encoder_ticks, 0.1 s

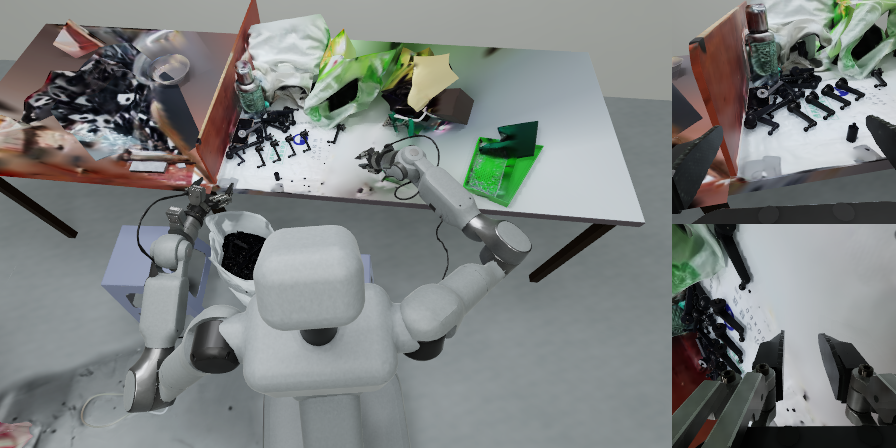R joints 1 40 -35 87 163 -4 44, 671 -145 69, 55 47 -69, -56 -41 -72, 29. L joints 75 -48 -49 -121 -46 33 10, 543 322 176, 93 -27 -24, -27 -96 0, 100. Camera -166 -37 1136, 48 -1 -88, -5 -100 -2
2059,2498,1644,3042,3908,2004,2554,29,2903,1504,1488,677,1523,2418,2163,100

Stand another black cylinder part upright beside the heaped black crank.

1973,2527,1837,2989,3945,2080,2696,27,2903,1504,1488,677,1523,2418,2163,100
